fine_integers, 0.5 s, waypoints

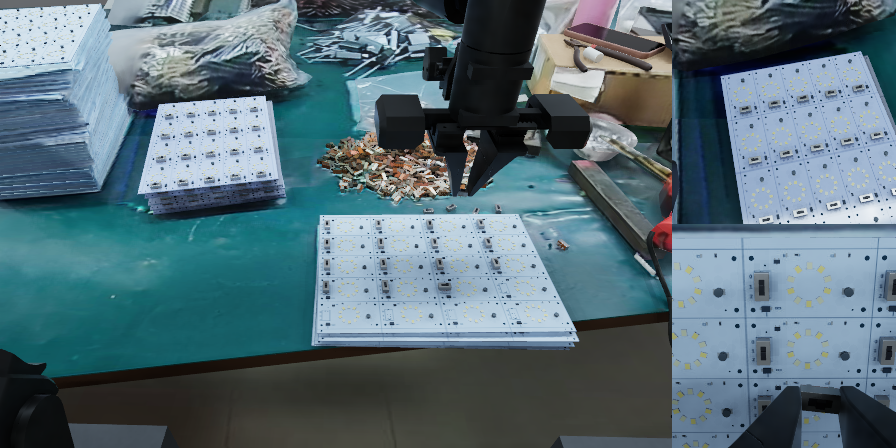R 281 -103 94, 0 0 -100, 4 -100 0, 11. L 357 234 270, 76 0 -65, 0 -100 0, 86. Camera -92 18 364, 75 2 -66, 3 -100 0
28083,-10350,9353,-31393,-558,2,1100,35727,23439,26991,-28512,-3,-13127,8600

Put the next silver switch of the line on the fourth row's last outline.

25258,-12072,6964,-31397,-546,5,863,35724,23463,26988,-28513,-8,-13126,8600
